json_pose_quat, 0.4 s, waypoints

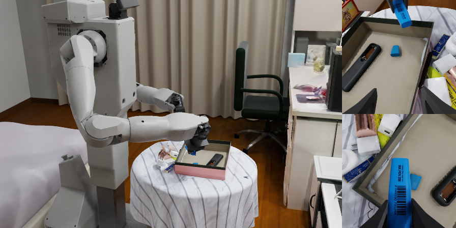R 505 -101 116, -35 45 -82, 74 67 5, 27. L 417 66 123, 47 -69 -55, -88 -44 -19, 53. Camera 981 -1647 888, -33 88 -34, 94 35 0
{"right": {"position": [0.505, -0.101, 0.116], "rotation": [0.263, -0.383, -0.874, -0.144], "gripper": 0.027}, "left": {"position": [0.417, 0.066, 0.123], "rotation": [0.175, 0.725, -0.498, 0.443], "gripper": 0.053}}

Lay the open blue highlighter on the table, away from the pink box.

{"right": {"position": [0.528, -0.209, 0.103], "rotation": [0.268, -0.240, -0.925, -0.123], "gripper": 0.000}, "left": {"position": [0.377, 0.054, 0.112], "rotation": [0.149, 0.772, -0.490, 0.377], "gripper": 0.054}}
